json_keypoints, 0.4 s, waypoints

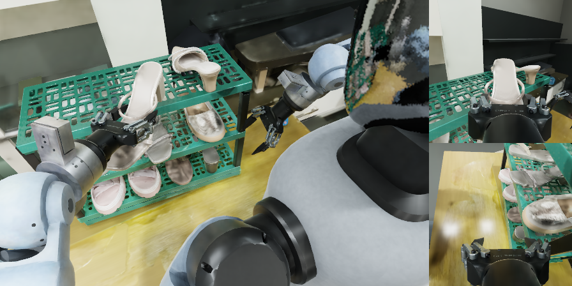R 339 -47 314, 20 54 -82, 98 -16 13, 87. L 383 221 510, 72 -65 -25, -67 -74 1, 68. Camera -70 266 887, 59 -29 -75, -44 -90 0
{"right": {"points": [314.7, -112.3, 411.8, 286.3, -38.6, 306.7, 391.3, -56.0, 321.0]}, "left": {"points": [297.2, 298.4, 540.0, 354.0, 187.9, 510.0, 412.9, 253.3, 509.4]}}

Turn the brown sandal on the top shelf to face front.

{"right": {"points": [304.0, -60.6, 530.3, 315.5, 40.7, 447.1, 405.1, -19.4, 456.8]}, "left": {"points": [426.2, 276.9, 548.1, 528.6, 222.5, 508.9, 541.8, 268.4, 508.7]}}
